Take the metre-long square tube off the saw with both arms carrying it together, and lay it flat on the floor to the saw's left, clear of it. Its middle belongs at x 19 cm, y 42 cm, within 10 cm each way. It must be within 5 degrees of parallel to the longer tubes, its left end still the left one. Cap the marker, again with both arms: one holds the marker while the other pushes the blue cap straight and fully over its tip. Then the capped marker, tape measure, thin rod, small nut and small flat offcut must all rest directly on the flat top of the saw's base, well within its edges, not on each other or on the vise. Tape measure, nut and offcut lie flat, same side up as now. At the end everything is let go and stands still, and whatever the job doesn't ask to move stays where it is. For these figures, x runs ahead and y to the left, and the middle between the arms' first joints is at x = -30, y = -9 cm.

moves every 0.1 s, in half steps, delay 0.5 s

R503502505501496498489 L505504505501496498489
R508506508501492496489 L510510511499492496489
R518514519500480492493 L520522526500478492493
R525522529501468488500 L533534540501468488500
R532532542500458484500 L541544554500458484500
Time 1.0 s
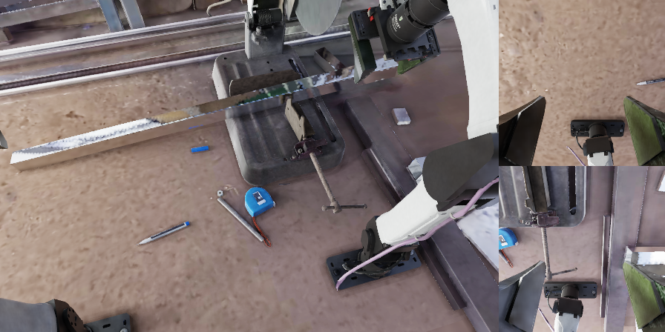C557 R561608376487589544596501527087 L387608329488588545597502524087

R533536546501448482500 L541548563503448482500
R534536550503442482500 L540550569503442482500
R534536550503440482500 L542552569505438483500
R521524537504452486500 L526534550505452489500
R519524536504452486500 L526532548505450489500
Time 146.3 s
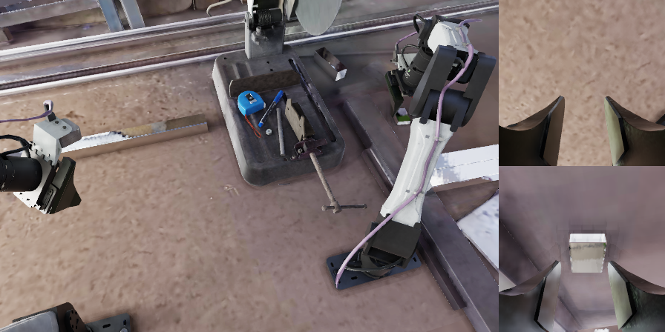C557 R610678415498600509600501508053 L411643328533583545581499442044

R505510503
R505510503
R505508503
R505508503
R504506501
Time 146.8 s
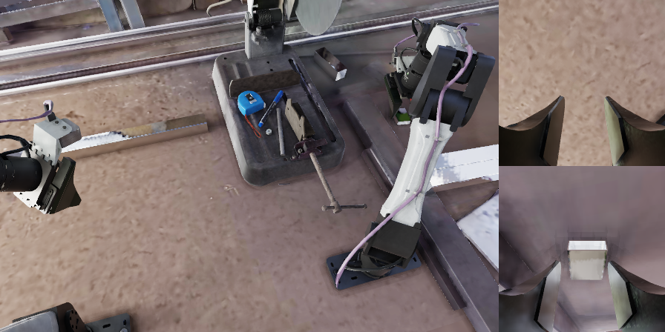C557 R610680415498600509600501508053 L411643328533583545581499442044

R504504501
hold
R501498504
hold
hold
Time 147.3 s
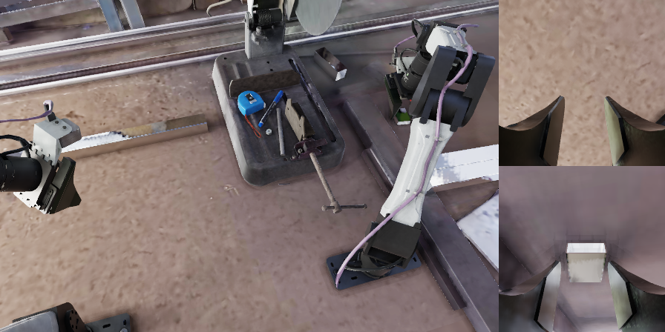C557 R611681415499600510600501508053 L411643328533583545581499442044

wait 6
R499498502501500498460
R499498502501500498460
R500498500501500498462
R498498499500500500463
R498498499500500500463
R498498499500500500463
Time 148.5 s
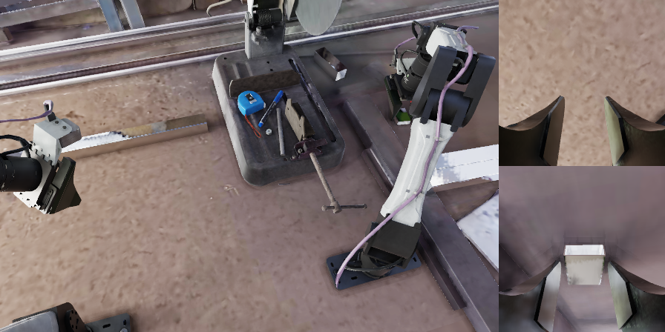C557 R611682415499599510600500508039 L411643328533583545581499442044

R499494502
R499492504
R500480506504500499490
R503468511507500498490
R503446511512500495490
R503424513516500494490
R503396511523500492490
R503368511528500489490
R500362506528500489490
R496376499523500490490
R495412488514500493490
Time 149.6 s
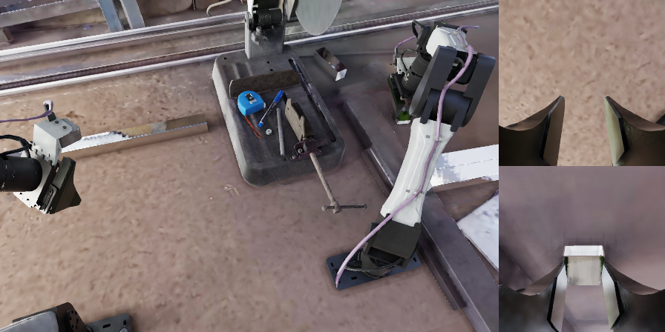C557 R612681416499599511600500508038 L411643328533583545581499442044

R493440481507500498490
R495460480
R494468484
R493468486
R491468485
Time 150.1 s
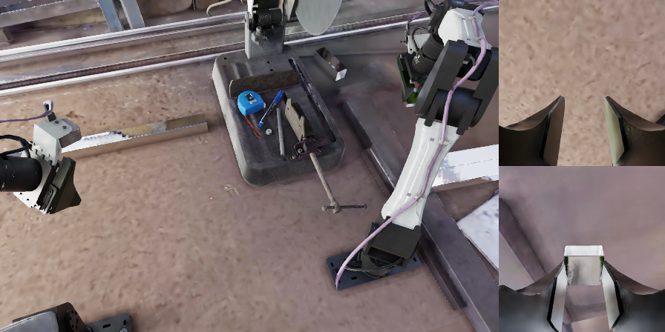C557 R612662418505597526599493507038 L411643328533583545581499442044

R491468485
R493468486
R495470486
R496476491
R495490495
R497502497
R499508498
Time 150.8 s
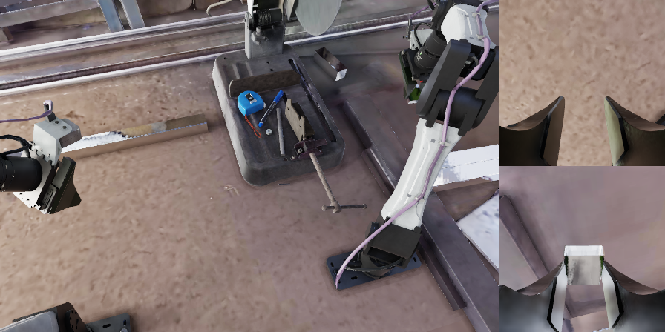C557 R612660417505596526599493507038 L411643328533583545581499442044

R500508500
R501506502
R501504502
R501504502
R499504502
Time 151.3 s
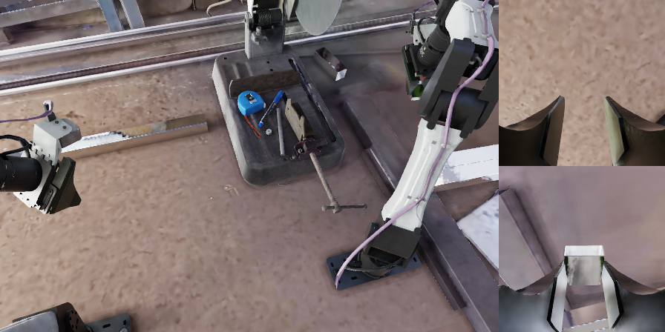C557 R612657416505596527599493507038 L411643328533583545581499442044

R499504502
R501504502
R501504502
R495494495
R489482487
R474456464
R461426444498500499490
R437402425
R421392417502496499490
R415418415
R421444423496496499490
R430466430492498498490
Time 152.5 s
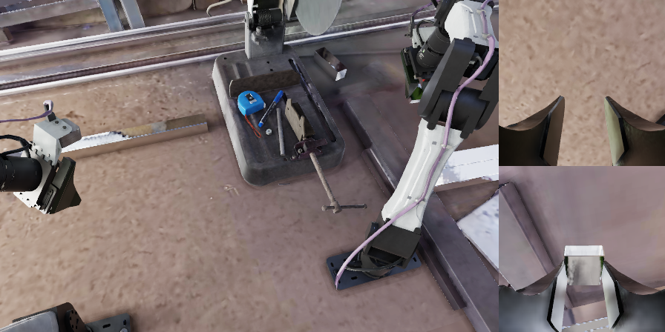C557 R610656412504597524600494507038 L411643328533583545581499442044

R452482448492500498490
R452480448494500498490
R448474445
R436468436497500497490
R447470449
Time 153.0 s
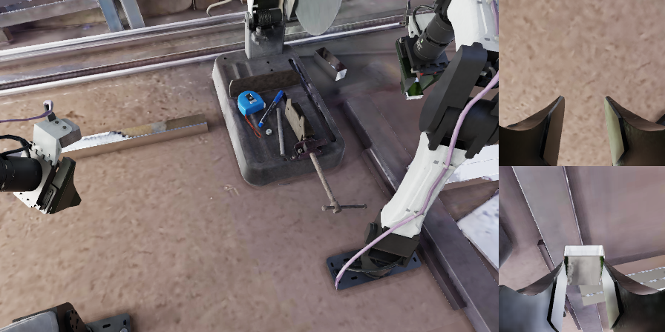C557 R595640398503596526599494510038 L411643328533583545581499442044

R447474451499500498490
R445484448494500498490
R433486439492500498490
R447486451
R447486451496502499490
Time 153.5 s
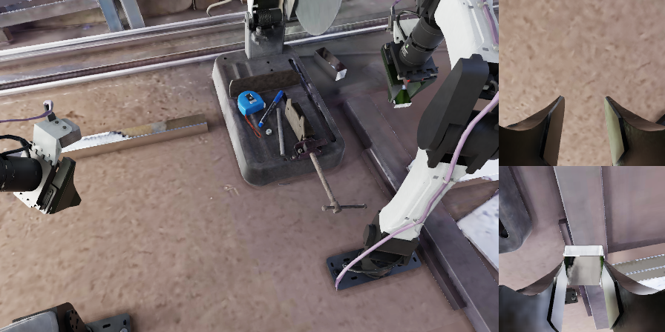C557 R583635389502597524599494513038 L411643328533583545581499442044

R443490450497502497490
R431492442494500498490
R444492452
R448492455
R443496456495504497490
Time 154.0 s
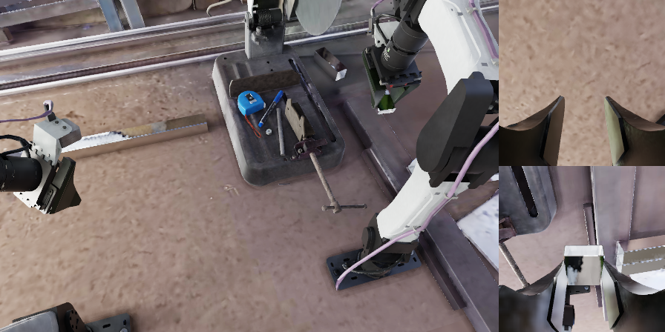C557 R572633381501597523599495515038 L411643328533583545581499442044

R428498450495502497490
R447496459495502497490
R448498461495504497490
R443498466495504497490
R427500464
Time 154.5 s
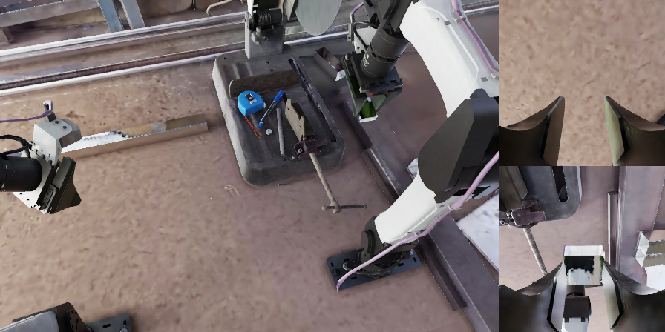C557 R558632373500598521598496517038 L411643328533583545581499442044

R443500472
R443504481497504497490
R439506488495504497490
R420510489495500497490
R438506494
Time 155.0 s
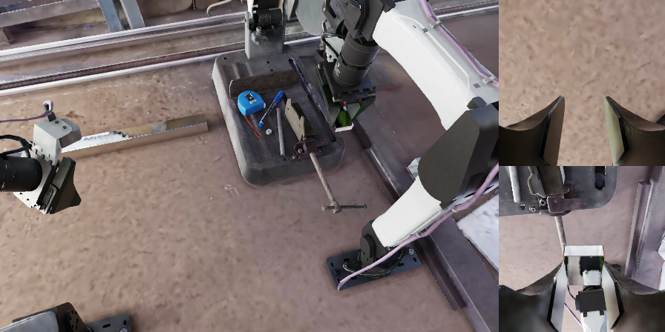C557 R543632367499598518598498521038 L411643328533583545581499442044

R441512503499504498490
R437518512499504498490
R421526518498500499490
R420542528
R425550540501498502490
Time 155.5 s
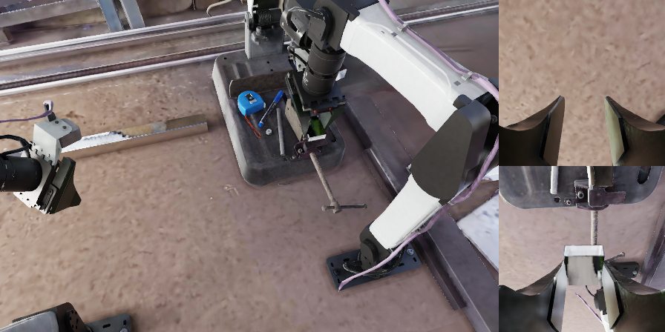C557 R530634362498599514597498524038 L411643328533583545581499442044

R429554549503498505490
R434564555505498505490
R441566551504496507490
R451562543504496507490
R465558532504496507490
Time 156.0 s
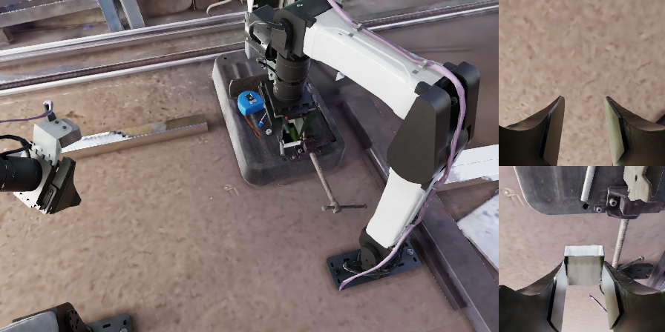C557 R519641363501600509597497524038 L411643328533583545581499442044

R476558521501496504490
R482556514
R484550514
R487546511
R489540510
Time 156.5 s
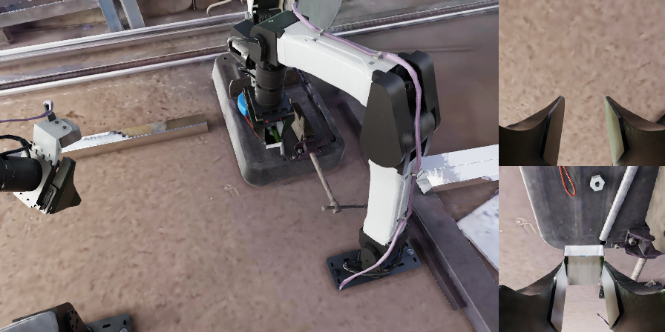C557 R511652371499599511597498524038 L411643328533583545581499442044

R490538506
R492536506
R492534506
R492532506
R493532504
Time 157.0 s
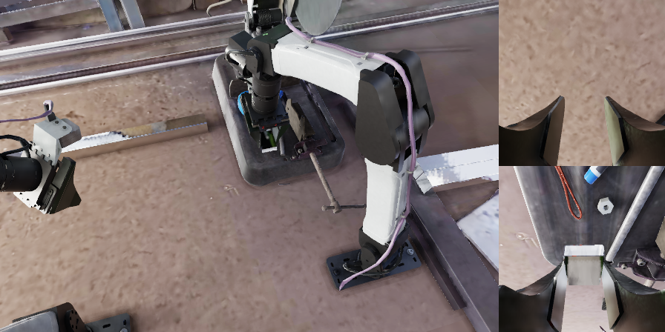C557 R510658372499599511597498524038 L411643328533583545581499442044

R495528503
R496524501
R495520503
R496520501
R496520501
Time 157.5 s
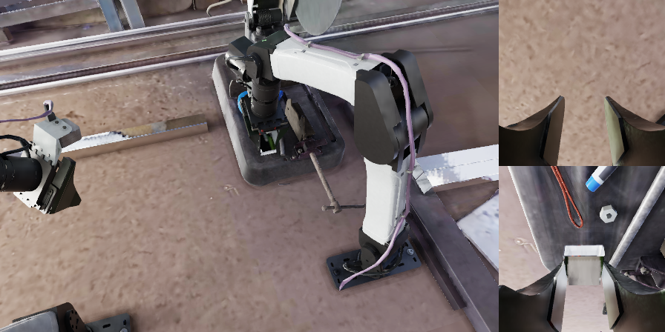C557 R509661373499599512597499524038 L411643328533583545581499442044

R496520501
R496518499
R498512499
R498504499
hold
hold
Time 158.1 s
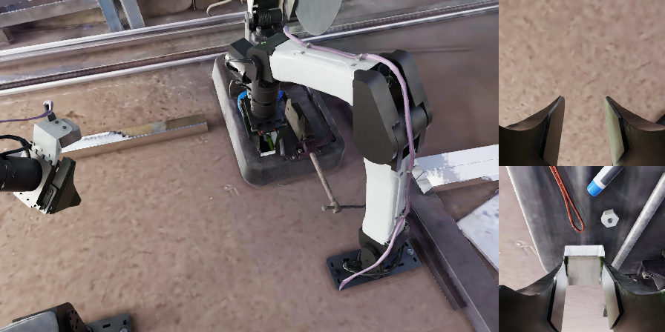C557 R509663373499599511597498524038 L411643328533583545581499442044

hold
hold
R500500500500502500514
R500500500500502500514
R500500500500502500513
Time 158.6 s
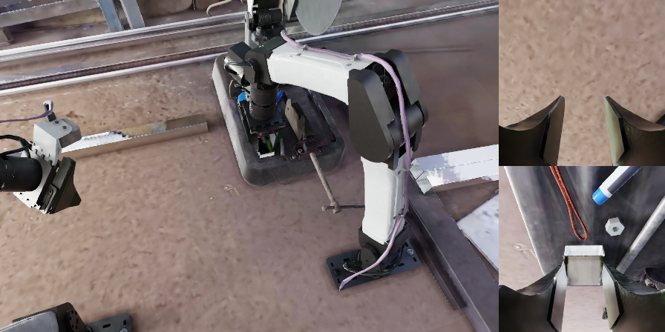C557 R509664373498599511597499526038 L411643328533583545581499442044

hold
hold
hold
hold
R498492501
R498486501502500501500
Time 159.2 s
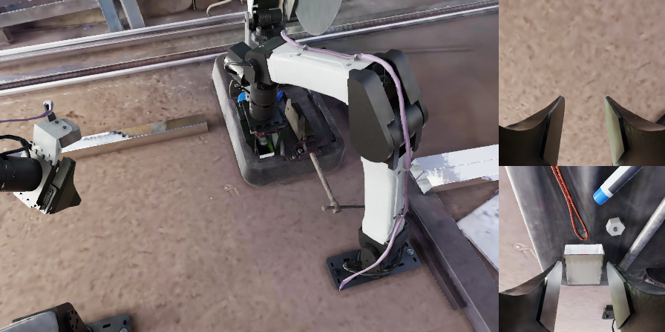C557 R509664373498599510596499526051 L411643328533583545581499442044

R495468505
R494450507503500503500
R494426507
R498414499
R506408477
R512408456
R515412427493502494500
R513406412
R511410418
R516420434
R515442459
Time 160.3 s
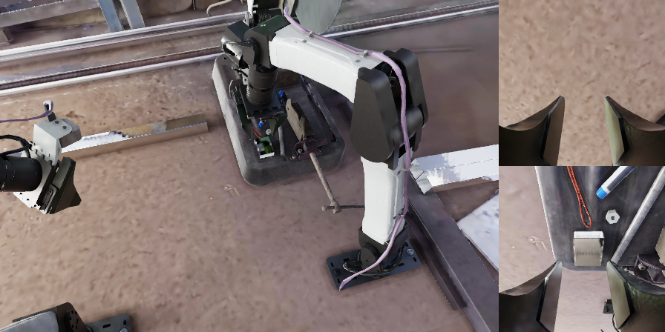C557 R507653375496599513597500526051 L411643328533583545581499442044

R513458474
R508468484
R507468487
R507468487
R505470491
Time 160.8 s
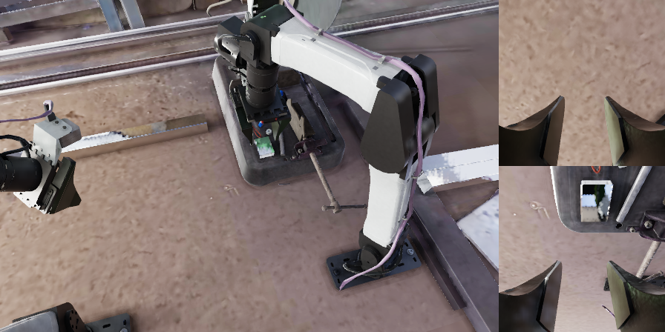C557 R507643363498599510596500527051 L411643328533583545581499442044

R503474495
R502486499
hold
R501504502
R499506502
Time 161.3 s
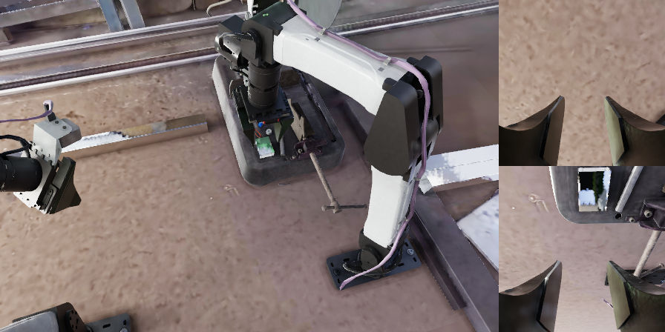C557 R508641361498600509597500526051 L411643328533583545581499442044

R499506504
R499506504
R499506504
R499504504
R499504504
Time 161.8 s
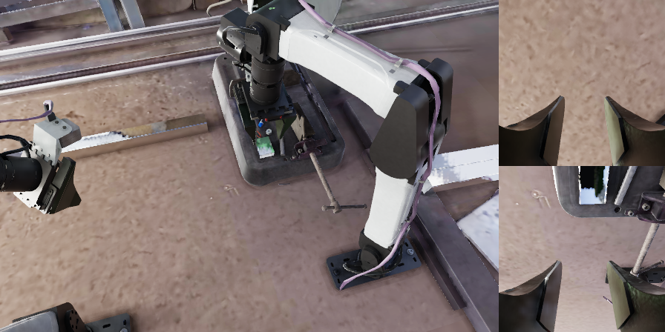C557 R508639361497599511597500525051 L411643328533583545581499442044

R499504504
R499504504
R499504502
R499504502
R499504502
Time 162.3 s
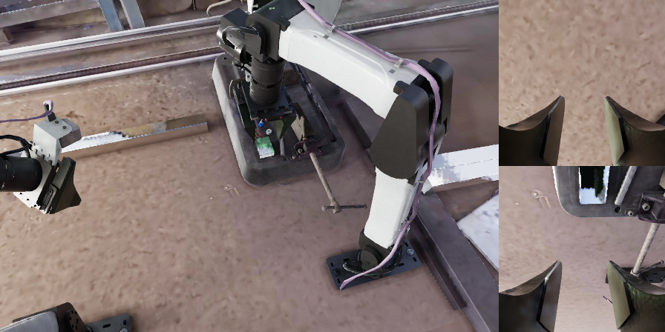C557 R508639361497599511597500525051 L411643328533583545581499442044

R499504502
R498504501
R498504501
R499504502
R499504502
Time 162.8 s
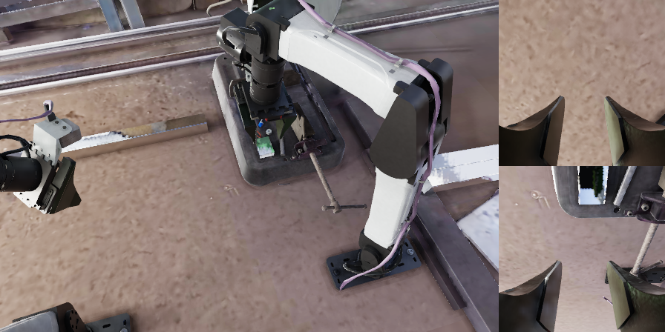C557 R509639361497599511597500525051 L411643328533583545581499442044

done
